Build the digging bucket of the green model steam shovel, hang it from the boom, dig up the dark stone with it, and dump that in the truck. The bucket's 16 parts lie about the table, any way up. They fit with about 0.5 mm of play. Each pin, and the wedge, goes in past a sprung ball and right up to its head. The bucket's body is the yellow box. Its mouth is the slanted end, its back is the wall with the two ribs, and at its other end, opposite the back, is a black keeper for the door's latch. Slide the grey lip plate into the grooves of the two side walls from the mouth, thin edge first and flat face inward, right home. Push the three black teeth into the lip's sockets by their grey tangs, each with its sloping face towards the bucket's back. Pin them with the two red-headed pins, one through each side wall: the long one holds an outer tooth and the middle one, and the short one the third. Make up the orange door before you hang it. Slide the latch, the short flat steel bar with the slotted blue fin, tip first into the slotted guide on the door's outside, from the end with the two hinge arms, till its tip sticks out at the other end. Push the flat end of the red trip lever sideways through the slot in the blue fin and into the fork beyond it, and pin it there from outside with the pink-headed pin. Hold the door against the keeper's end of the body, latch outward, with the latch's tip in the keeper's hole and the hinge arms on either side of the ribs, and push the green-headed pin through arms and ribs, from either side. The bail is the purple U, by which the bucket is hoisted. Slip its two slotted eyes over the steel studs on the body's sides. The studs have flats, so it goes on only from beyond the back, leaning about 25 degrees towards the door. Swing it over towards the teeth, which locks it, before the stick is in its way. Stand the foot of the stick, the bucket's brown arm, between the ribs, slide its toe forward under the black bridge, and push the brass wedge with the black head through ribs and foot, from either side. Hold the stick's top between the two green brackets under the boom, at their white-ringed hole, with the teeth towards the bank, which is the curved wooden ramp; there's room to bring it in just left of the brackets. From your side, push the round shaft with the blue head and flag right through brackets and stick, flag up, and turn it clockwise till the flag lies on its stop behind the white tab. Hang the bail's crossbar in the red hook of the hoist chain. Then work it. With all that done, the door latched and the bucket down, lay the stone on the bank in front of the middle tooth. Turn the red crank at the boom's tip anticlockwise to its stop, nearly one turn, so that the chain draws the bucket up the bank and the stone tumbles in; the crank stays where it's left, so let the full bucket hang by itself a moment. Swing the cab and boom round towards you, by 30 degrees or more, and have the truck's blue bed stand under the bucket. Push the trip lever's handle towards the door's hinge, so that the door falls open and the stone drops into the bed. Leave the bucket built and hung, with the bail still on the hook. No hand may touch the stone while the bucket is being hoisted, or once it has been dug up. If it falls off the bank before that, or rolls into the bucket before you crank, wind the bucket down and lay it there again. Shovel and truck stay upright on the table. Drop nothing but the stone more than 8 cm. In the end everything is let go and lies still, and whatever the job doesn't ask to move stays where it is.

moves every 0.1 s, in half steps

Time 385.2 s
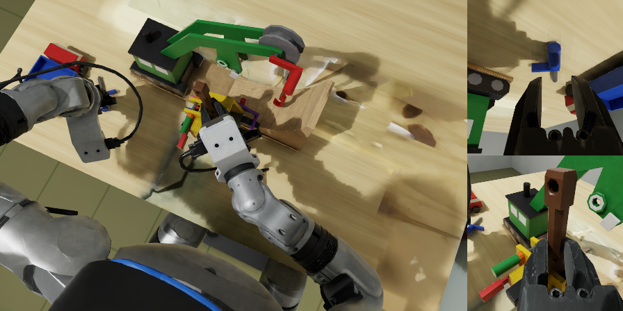C577 R489643307463522591591487540015e542634235 L437668317492593535403501475028e421597274

R494498544510506502490e469508515
R491496547510506504490
R494488533510504502490
R492484527510502502490
R487478525510500504490
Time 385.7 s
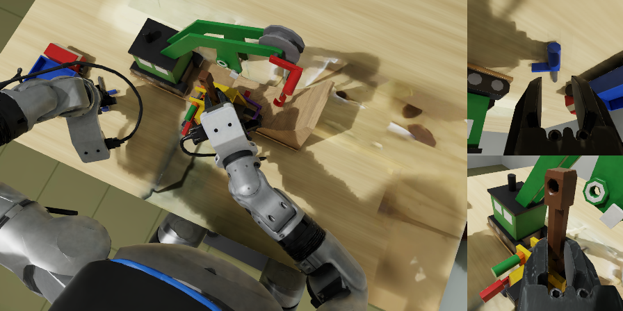C577 R490648313468522592593486535015e538635237 L437668317492593535403501475028e421597274

R486478528511500506490
R487478525510498504490
R488476522510498504490
R487474521510498504490
R484474520510498504490
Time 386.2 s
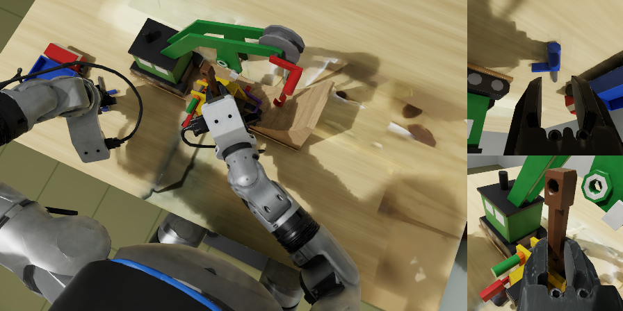C577 R491650317470522593593486533015e536635239 L437668317492593535403501475028e421597274

R484474518510498504490
R482470514510498504490
R482468510510496504490
R482464508510496504490
R483464505510496504490
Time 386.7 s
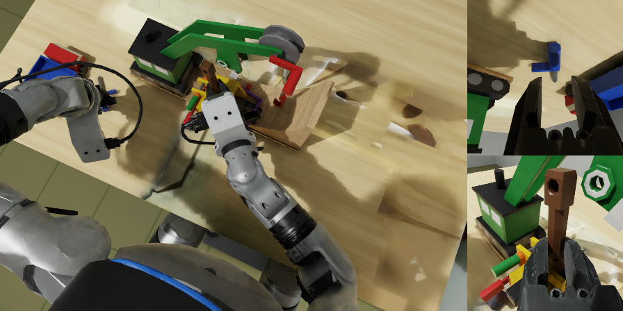C577 R491651318471522593594487532015e534635239 L437668317492593535403501475028e421597274

R483466505510496504490
R481464506510496504490
R483464505510496504490
R483466505510496504490
R483466505510494504490
R483466505510494504490
R483466505510496504490
R483466507510496504490
R483466507510496502490
R483466505510496502490
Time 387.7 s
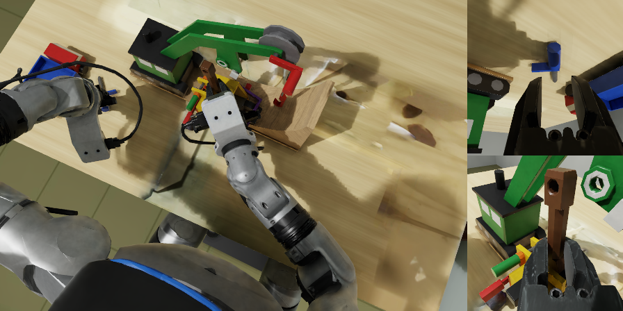C577 R491651318471522593594486532015e534635239 L437668317492593535403501475028e421597274

R483466505510496504490
R483466505510496504490
R483464505510496504490
R483466505510496504490
R483466505510496504490
R483466505510496504490
R483466505510496504490
R482466503510496504490
R484472502508496503490
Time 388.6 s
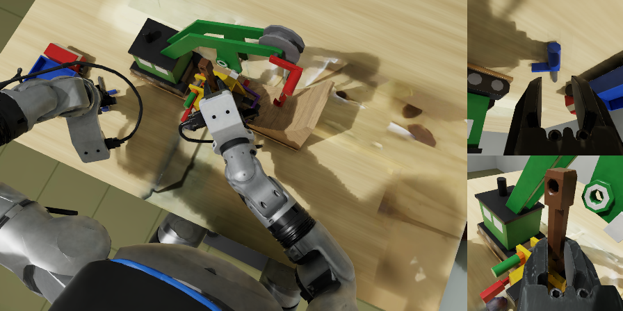C577 R490649319471519594594486532015e534635240 L437668317492593535403501475028e421597274

R490482502505496502490
R492486501
R492488501
R494488502
R494488502
R494488502 L502510499497498508500
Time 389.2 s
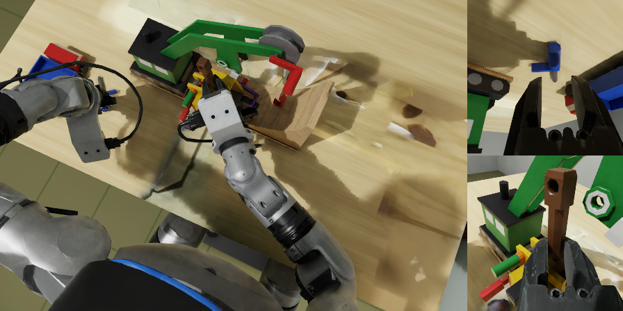C577 R490648319470519594593486533015e534635240 L437668317491593535403500475028e421597274

R494490502 L501520497492496516500
R494490500 L502518499493496514500
R496492500 L496516502497496508500
R496492500 L496516502
R496492500 L501520502
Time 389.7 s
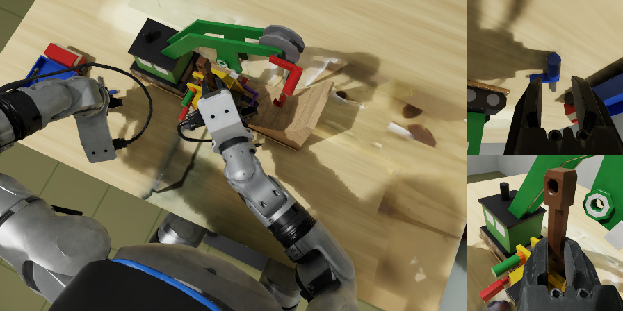C577 R489647319470518594593486533015e534635240 L437672317484594531404492473028e423600277

R496494500 L501518502
R496494502 L499518503
R496494502 L499518503
R496494502 L498516501
R496494502 L498508501
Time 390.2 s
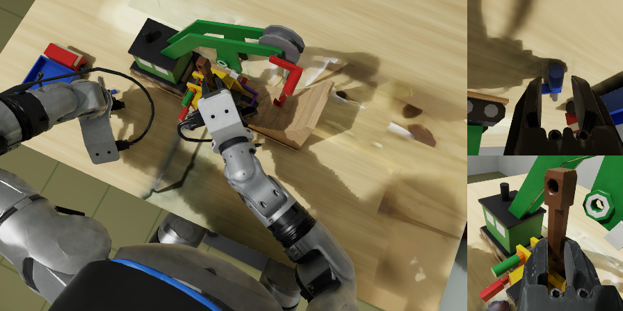C577 R489647319469518594593486533015e534635240 L437675317484594531404493473028e424602278

R496494500
R497496499
R498496501
R498496501
R497496499
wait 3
L503500501498500501477
L503500501498500501477
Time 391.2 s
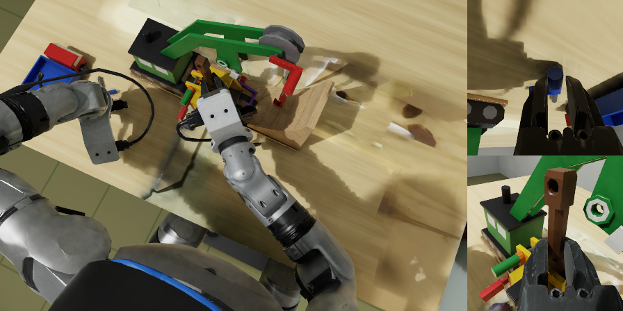C577 R489646319469517593593486533015e534635240 L437675317484594531404492473016e424602278

L502500499498500501489
L500500500500500500493
L500500500500500500493
L502500499500500500493
hold
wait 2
